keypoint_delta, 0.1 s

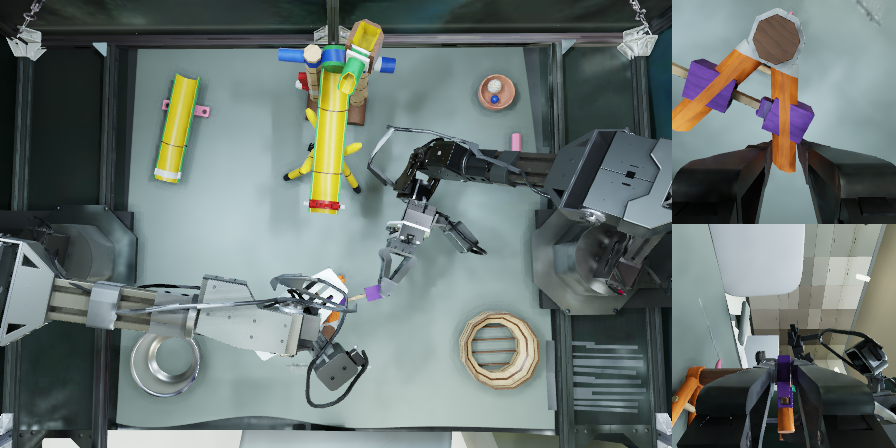R 81 722 -52, -30 0 -95, -1 -100 0, 9. L -57 717 -65, -2 100 3, -77 0 -64, 15. Camera 854, 0 100 7, 100 0 0

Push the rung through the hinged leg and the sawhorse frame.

R494500500500493500500511500 L500500500511500510488500490
